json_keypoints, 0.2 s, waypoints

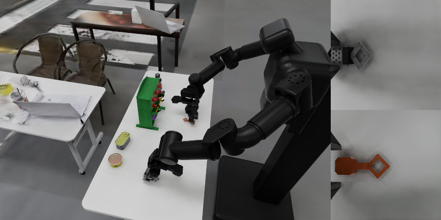R 382 -36 32, -25 7 -97, -28 -96 0, 46. L 561 411 18, 41 6 -91, -14 99 0, 28. Camera 330 950 1042, 17 -70 -69, -97 -24 0
{"right": {"points": [412.2, -44.4, 148.1, 391.5, -4.1, 32.3, 373.3, -67.0, 32.1]}, "left": {"points": [510.9, 404.4, 126.9, 557.4, 434.7, 17.9, 563.9, 387.5, 17.9]}}

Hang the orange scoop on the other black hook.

{"right": {"points": [416.4, -46.4, 138.3, 396.3, -6.7, 22.1, 378.1, -70.3, 22.3]}, "left": {"points": [510.0, 404.4, 126.4, 558.6, 421.2, 17.5, 561.3, 401.4, 17.5]}}
